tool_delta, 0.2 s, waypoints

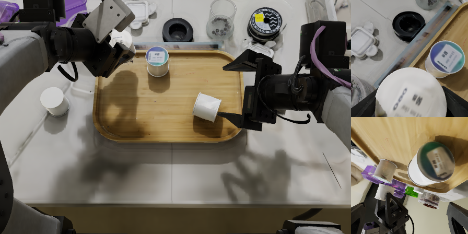R 93 581 283, -70 64 32, -12 33 -94, 80. L -112 593 389, 53 71 45, 64 1 -77, 52. Camera 704, 0 93 37, 100 0 0

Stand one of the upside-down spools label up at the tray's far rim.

R509516508483507538501 L473512523493491506486
